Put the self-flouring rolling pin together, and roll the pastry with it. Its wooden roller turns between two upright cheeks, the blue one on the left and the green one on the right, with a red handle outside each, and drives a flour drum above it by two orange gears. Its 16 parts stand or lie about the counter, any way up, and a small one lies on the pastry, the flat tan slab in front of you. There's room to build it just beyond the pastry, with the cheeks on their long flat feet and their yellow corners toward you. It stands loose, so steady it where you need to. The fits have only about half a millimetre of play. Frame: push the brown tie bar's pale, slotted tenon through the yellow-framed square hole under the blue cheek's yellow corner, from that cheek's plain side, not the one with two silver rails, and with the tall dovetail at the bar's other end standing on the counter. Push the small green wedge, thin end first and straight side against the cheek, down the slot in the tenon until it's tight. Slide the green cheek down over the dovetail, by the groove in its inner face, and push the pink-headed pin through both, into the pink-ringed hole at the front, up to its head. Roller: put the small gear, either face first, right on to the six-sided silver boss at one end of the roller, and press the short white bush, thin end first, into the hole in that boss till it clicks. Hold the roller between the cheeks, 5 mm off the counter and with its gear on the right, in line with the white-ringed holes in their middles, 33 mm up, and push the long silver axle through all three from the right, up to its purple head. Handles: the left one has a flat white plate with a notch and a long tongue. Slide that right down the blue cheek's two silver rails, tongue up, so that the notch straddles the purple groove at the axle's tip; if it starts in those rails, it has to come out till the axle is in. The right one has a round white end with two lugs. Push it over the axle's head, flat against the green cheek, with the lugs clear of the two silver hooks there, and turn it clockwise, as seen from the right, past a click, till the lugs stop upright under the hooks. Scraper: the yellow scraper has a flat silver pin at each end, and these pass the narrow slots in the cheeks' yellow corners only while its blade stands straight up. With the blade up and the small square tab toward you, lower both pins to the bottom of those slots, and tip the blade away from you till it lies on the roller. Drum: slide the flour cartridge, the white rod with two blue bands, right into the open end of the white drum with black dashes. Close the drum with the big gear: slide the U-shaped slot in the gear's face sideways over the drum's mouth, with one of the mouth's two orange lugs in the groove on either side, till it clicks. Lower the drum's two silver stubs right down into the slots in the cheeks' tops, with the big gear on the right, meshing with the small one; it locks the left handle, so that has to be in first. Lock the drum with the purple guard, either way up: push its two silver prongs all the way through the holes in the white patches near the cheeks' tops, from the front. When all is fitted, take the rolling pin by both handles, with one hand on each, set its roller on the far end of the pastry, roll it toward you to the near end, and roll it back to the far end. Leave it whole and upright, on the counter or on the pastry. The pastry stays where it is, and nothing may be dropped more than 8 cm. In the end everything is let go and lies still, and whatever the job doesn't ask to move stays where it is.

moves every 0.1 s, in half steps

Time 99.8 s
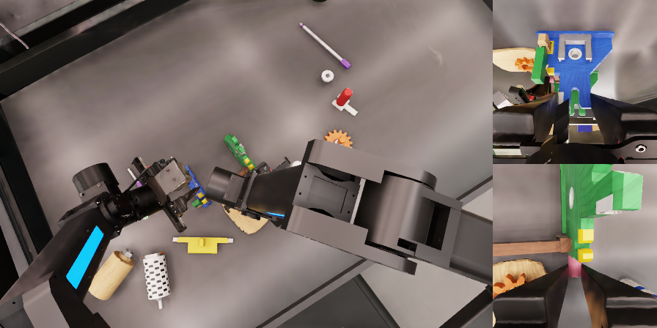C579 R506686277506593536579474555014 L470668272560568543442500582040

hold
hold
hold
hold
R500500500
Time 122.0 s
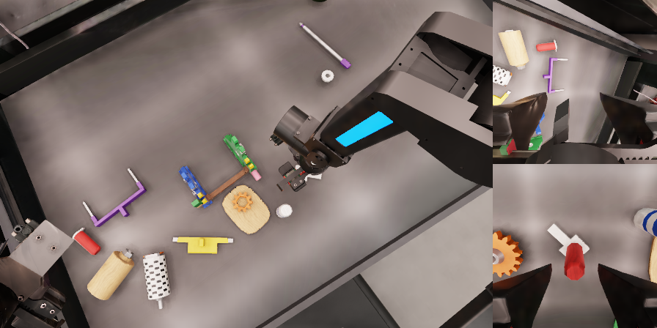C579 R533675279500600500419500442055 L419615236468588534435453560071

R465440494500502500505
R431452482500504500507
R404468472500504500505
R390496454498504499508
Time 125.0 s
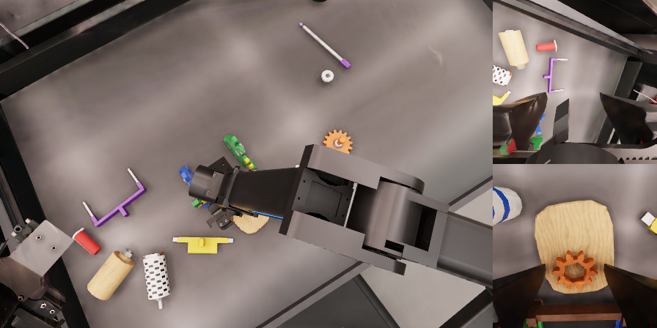C579 R498687261501600500417501444068 L419615236468588534435453560071

R499500502499500502460
R499500502499500502460
R500500500500500500460
R501500498500500500460
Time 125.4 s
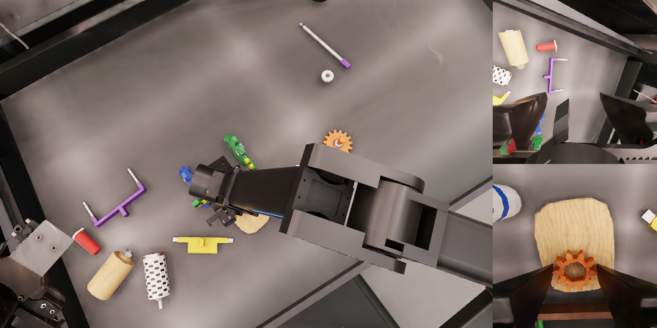C579 R498688261500600500417500444050 L419615236468588534435453560071

R501500498498500499460
R500500497500500500460
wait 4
R500490500 L498520499498500496500
R500480500 L497540498497500490500
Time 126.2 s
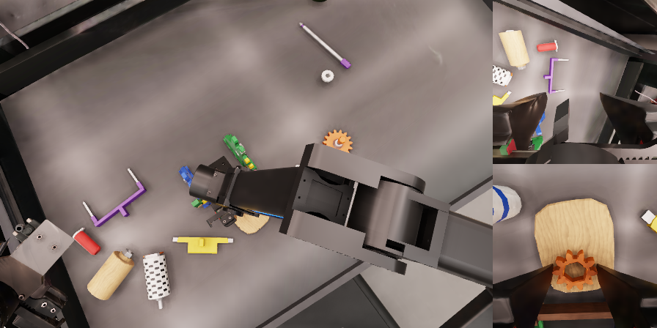C579 R498687261500600500417500444050 L419617235469589533434455560071

R499458504495508504490 L496580492493500480500
R496438509492514507490 L493608490490500473500
R503420517481534513490 L498632479489498467500
R513414519471548519490 L506640472489498464500
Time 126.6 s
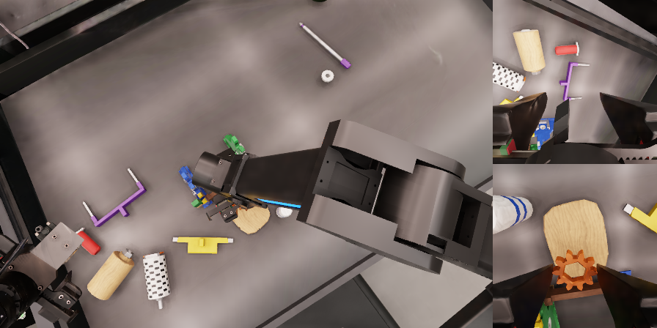C579 R500676261496600491410493457050 L417639233485595527427471562071

R519412521459564525490 L515640466490498463500
R522412521454572528490 L523640462492496464500
R523434517450574530490 L531630458493496465500
R523458517447574531490 L536620457495496466500
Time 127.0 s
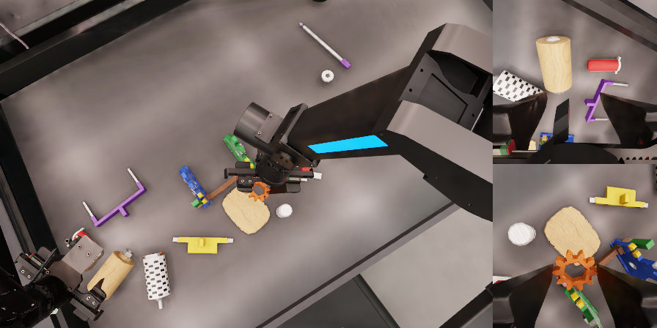C579 R507662265471591470404472507050 L420666225505598521420491560071

R525480513447568528490 L531584468496498475500
R522486514449562529490 L528558476497498480500
R513488512462544524490 L517524490500500490500
R510490507471530519490 L514510495500500493500
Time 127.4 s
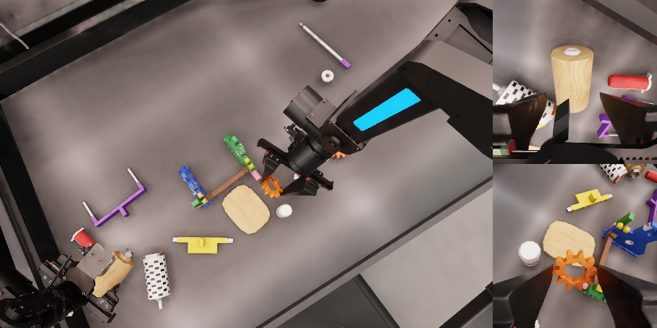C579 R513661266447575461419468549050 L423676222513597520419499558071

R499490504486514512490 L511502498
R498492503494506505490 L510502497
R496494502 L511502496
R496496502 L511502496
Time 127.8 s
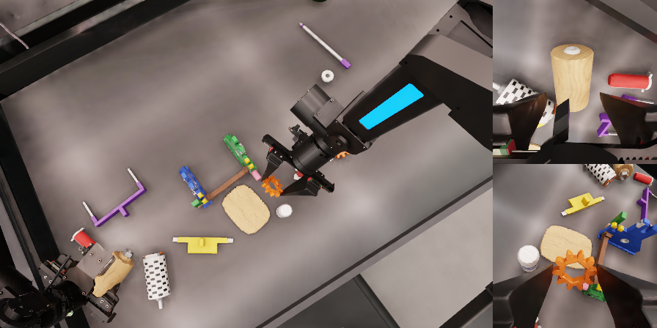C579 R513660267443572460422468554050 L423675222514597520419500558071

R496496502 L508502496
R496496502 L505502496
L504502498
hold
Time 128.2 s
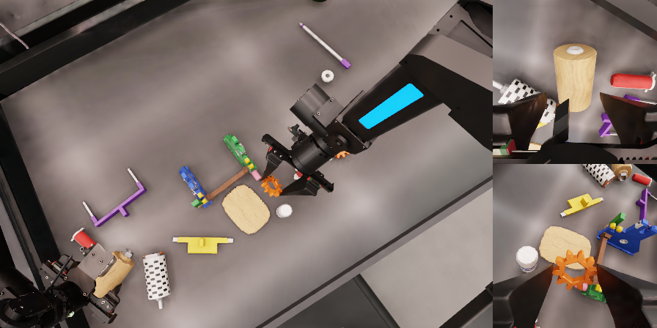C579 R512660267442571460422468554050 L424676221515597520419501559071

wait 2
L503508502
L505514506498504499500
L504524511
L503530512
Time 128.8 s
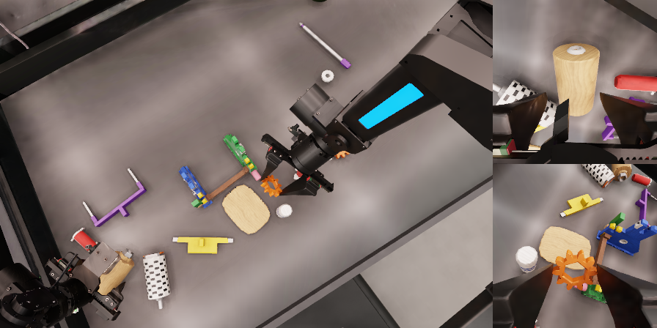C579 R512660267442571460422468554050 L425679222517597519420502560071

L503530510500500500500
L500526510
L497516510
L497510508
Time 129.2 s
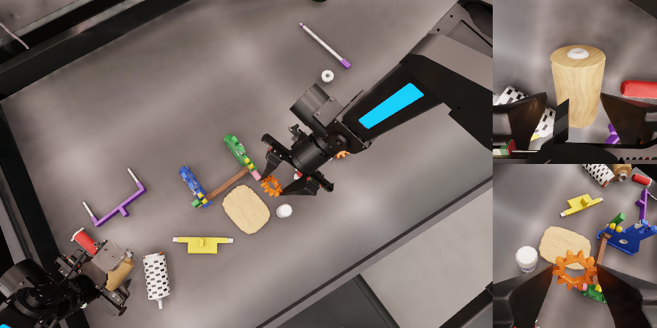C579 R512660267442571460422468554050 L426684223518597518420503560071

L496504505
L496502505
L496500505
L496500505
L496500505
L496498505
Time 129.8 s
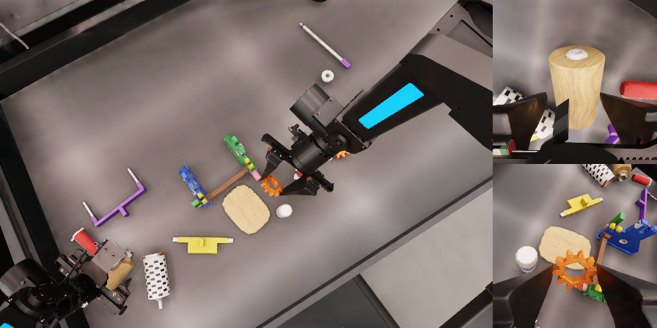C579 R512660267442571460422468554050 L426684223517597519420503560071

L498498503
L500500503
hold
hold
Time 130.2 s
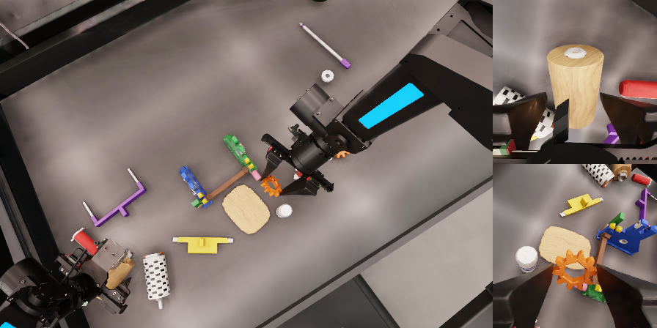C579 R512660267442571460422468554050 L426684224517597519420502560071

L500500500500500500460
L500500500498500499460
L500500500498500499460
L500500500500500500460
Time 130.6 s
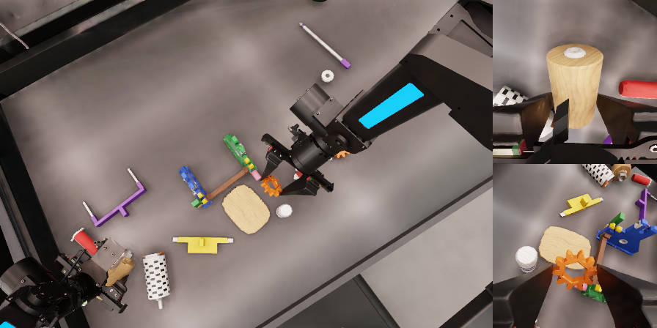C579 R512660267442571460423468554050 L426684224517597519420503560056

L500500500500500500460
L500500500500500500460
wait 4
R489494492 L500490497
R477486481501498498490 L500482497
R463488473 L502462507503500500490
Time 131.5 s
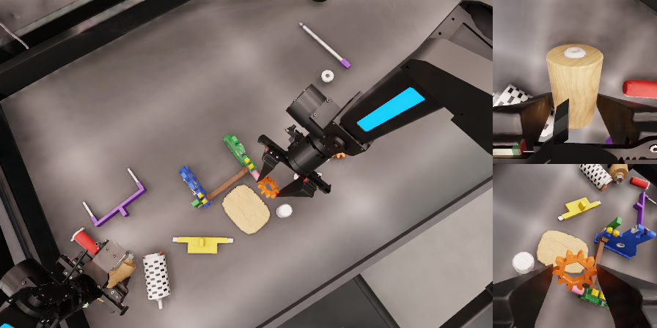C579 R510658265442571459422468554050 L427683223518597518420504560056

R457496468 L503446520506500502490
R468508476 L523436549517500500490
R480514490 L544434572526500499490
R493514500 L570430591536500495490
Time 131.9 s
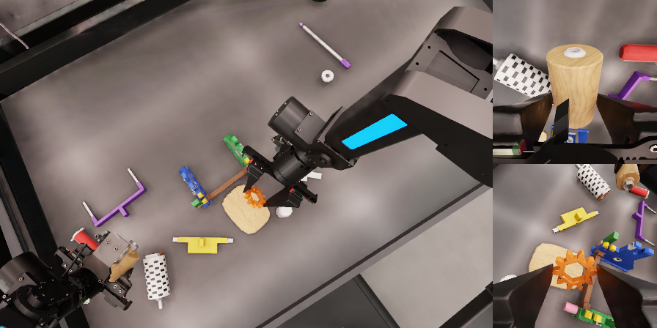C579 R504658261443571459422467553050 L434672231519594527420498560056

R501512498 L582426601542500494490
R500508500 L593430596544504488490
R501508498 L598430590545506486490
R503508500 L606454568545510479490
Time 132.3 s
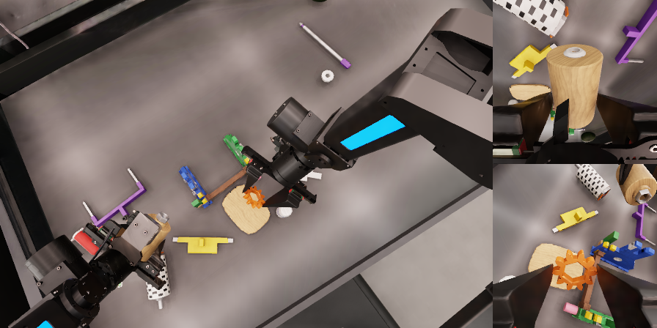C579 R503658261443571459422467553050 L454661246528583548422490562056

R503508500 L616476556549514474490
R501506498 L625500530548520468490
L630512512548524466490
L614514510539522471490
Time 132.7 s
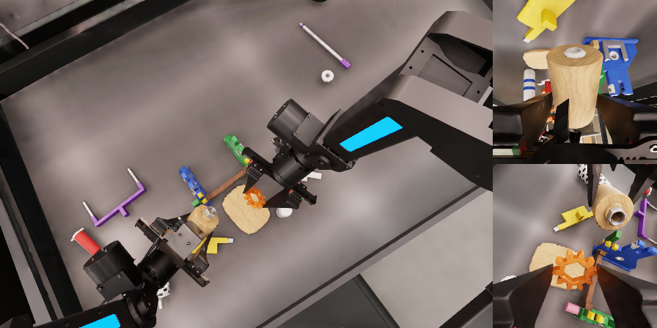C579 R504659260443572460422468553050 L476664249547563561427489567056

L598512515533518479490
L572516531523510489490
L555524536514504495490
L534516535508500499490
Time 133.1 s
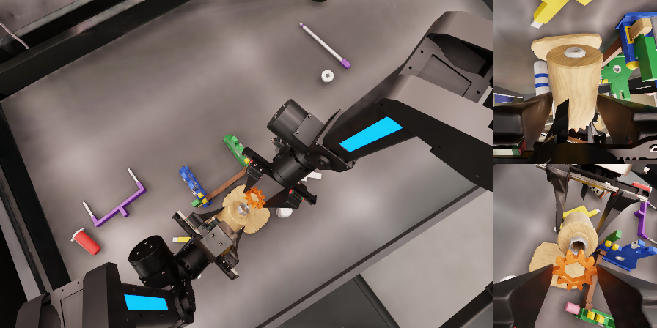C579 R504659260443572460422468553050 L493670252558550564432488572056

L518512526
L504502515
L498496509
L498494506
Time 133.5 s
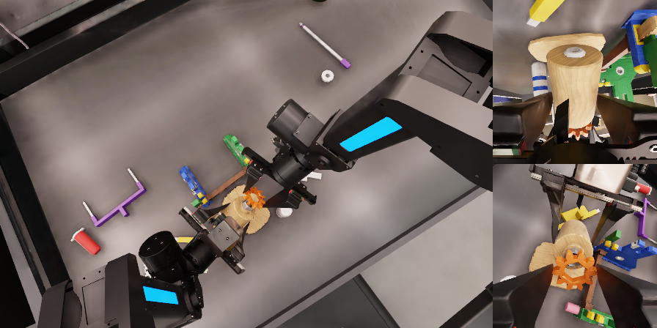C579 R504659260443572460422468553050 L495671254558550564431488572056

L498496506
L498496506
L499496504
L499498502
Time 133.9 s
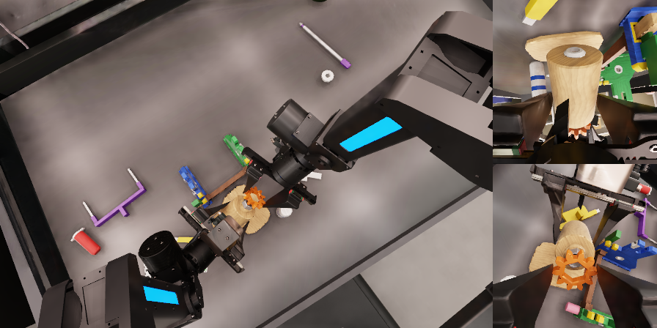C579 R504659260443572460422468553050 L495671255558550565431487571056

L499498502
hold
R498500499500500503490
hold
R496502495
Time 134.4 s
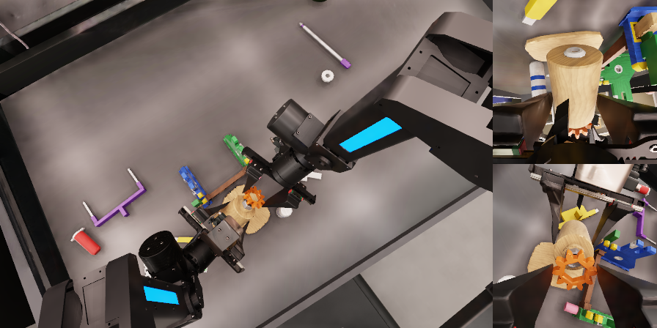C579 R503659261442571460422467553050 L495671255558549565431486571056

R497504490
R496506489
R495506494
R494506495
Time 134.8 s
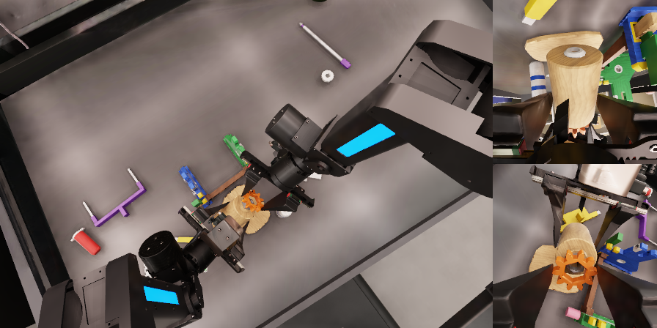C579 R503660259443571460422467553050 L495671255558549565431486571056

R492506497
R492506497
R495506496
R495508496
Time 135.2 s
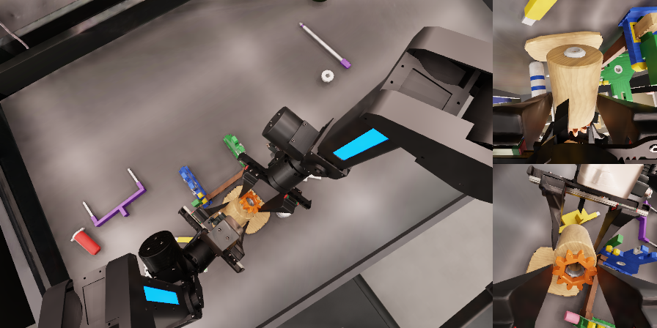C579 R501661258442571460422467553050 L494671255557550565431486571056

R495508496
R495510496
R494512495
R496510495 L503498500
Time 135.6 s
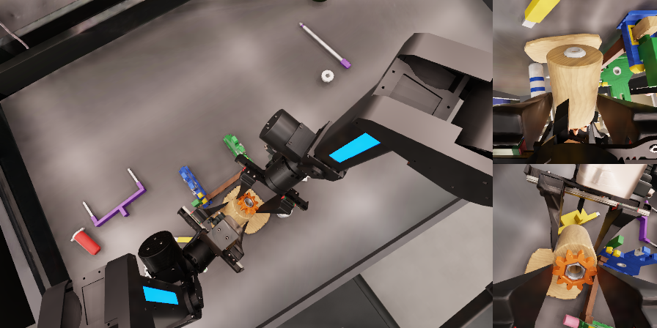C579 R500663258442571460422467554050 L494672255556550565431486571056

R498508496 L504496501
R498506499 L504496501
R500506500 L504496501
R501506498 L504496501
R501506498 L504496501
R501506498 L504496501
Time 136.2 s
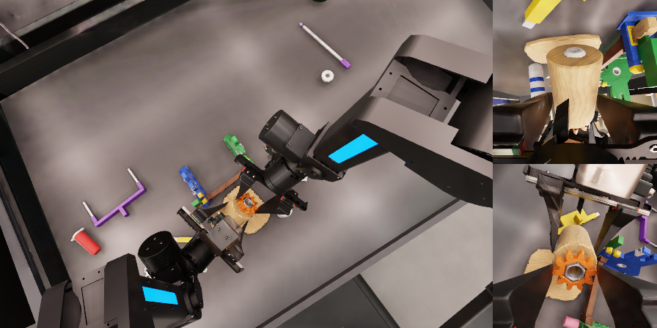C579 R500663258442570459423467554050 L494672255556551565430487570056

R501504498 L504496501
R501504498 L504496501
R501504498 L504496501
L504496501
L504496501
L504496501
L504496501
L504496501
R500502500501502498533 L504494501
R500502500500502500533 L504494501
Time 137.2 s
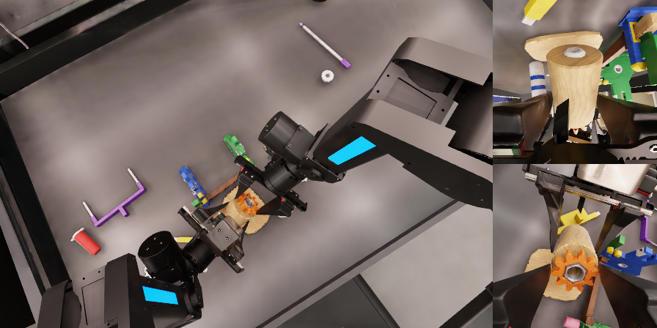C579 R500664257442572460422467554065 L496670255560547565433486573056

R500500500500502500526
R499490504496500502507 L478524496490488510490
R498490503 L477526498489488512490
R496492502 L482522497491490508490
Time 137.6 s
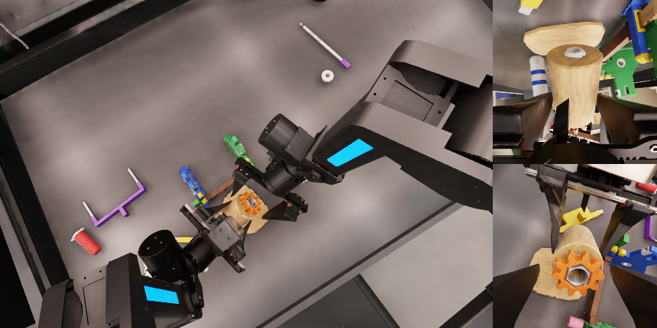C579 R500665257443572460422468554081 L496669255560546565433486573056

R497494500 L490514497494494505490
R504488505 L494508498
R510484510500500503500 L497506498
R523474517500500503492
